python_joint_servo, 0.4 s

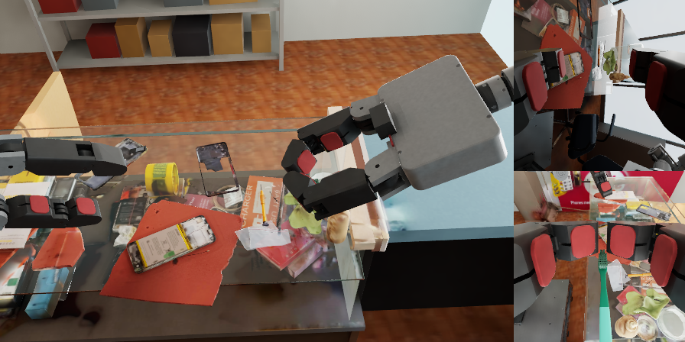R joints 43 79 97 57 -133 -82 79, 453 -41 196, 4 86 -51, 100 -4 0, 2. L joints 15 65 -89 -94 -83 113 -69, 493 252 161, 40 -76 -51, 2 -55 83, 106. Camera -3 -2 676, 71 0 -71, -3 -100 -3
right.servo_j([0.756, 1.374, 1.693, 0.994, -2.314, -1.432, 1.385])
right.gripper.move(0.002)
left.servo_j([0.261, 1.129, -1.551, -1.646, -1.450, 1.966, -1.212])
left.gripper.move(0.106)

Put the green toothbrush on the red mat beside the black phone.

right.servo_j([0.732, 1.419, 1.719, 0.972, -2.299, -1.419, 1.392])
right.gripper.move(0.000)
